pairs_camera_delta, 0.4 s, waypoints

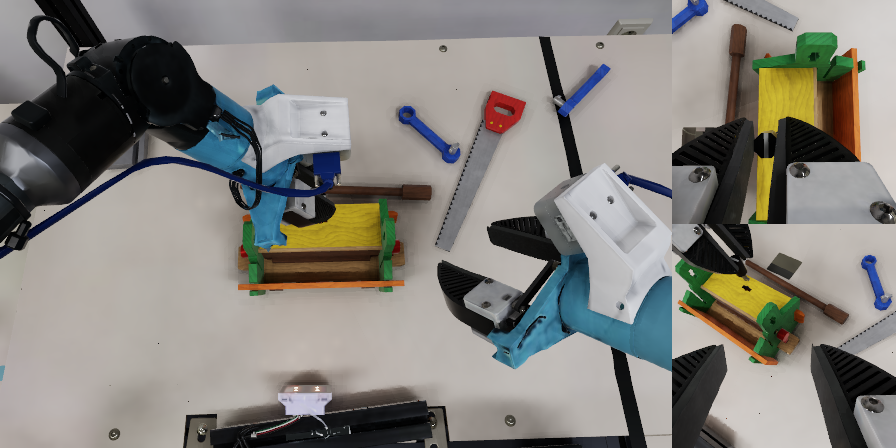R 130 29 436, -53 -22 82, 78 -51 37, 60. L -16 -31 528, 51 27 81, 4 94 -34, 16. Camera 619, 0 -34 -94

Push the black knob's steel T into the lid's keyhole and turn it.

R: position x=+0 y=+0 z=+0 rotation rx=+0.0 ry=+0.1 rz=+0.0 grip=+1 | L: position x=+1 y=+5 z=+5 rotation rx=-0.4 ry=-0.7 rz=+1.1 grip=-16
